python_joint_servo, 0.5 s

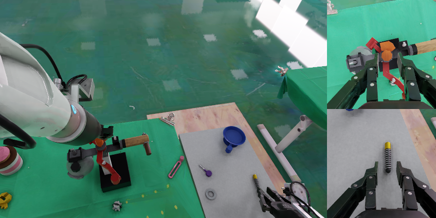R joints 37 -27 -89 73 119 -42 -112, 382 -510 47, 74 -17 -65, -22 -97 0, 31. L joints -117 82 91 -81 114 77 -159, 548 34 286, 45 -7 -89, -12 -99 1, 32. Camera 220 -48 763, 63 -19 -75, -20 -98 7
right.servo_j([0.638, -0.478, -1.552, 1.277, 2.074, -0.729, -1.956])
right.gripper.move(0.031)
left.servo_j([-2.037, 1.438, 1.593, -1.419, 1.982, 1.352, -2.772])
left.gripper.move(0.032)

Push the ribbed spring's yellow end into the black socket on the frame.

right.servo_j([0.681, -0.611, -1.550, 0.996, 1.927, -0.635, -1.767])
right.gripper.move(0.030)
left.gripper.move(0.033)
